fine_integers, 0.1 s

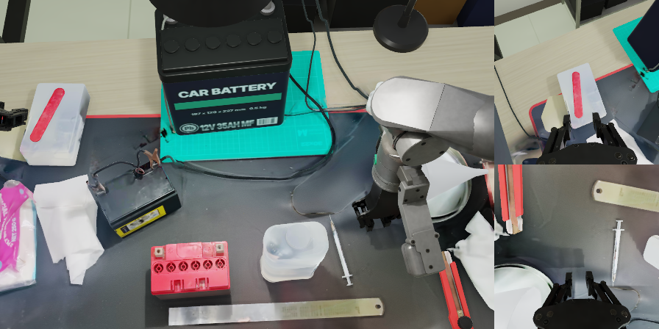R 343 -187 38, -18 -4 -98, -22 97 0, 21. L 495 369 145, 53 -21 -82, -33 -94 3, 33. Camera 121 22 823, 38 -1 -92, -2 -100 0
34343,-18692,3760,3329,-29421,333,2108,49539,36866,14516,28391,-4589,8863,3317

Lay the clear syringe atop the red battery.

33911,-17511,3653,2915,-29035,337,1974,49520,36869,14490,28386,-4594,8879,3366
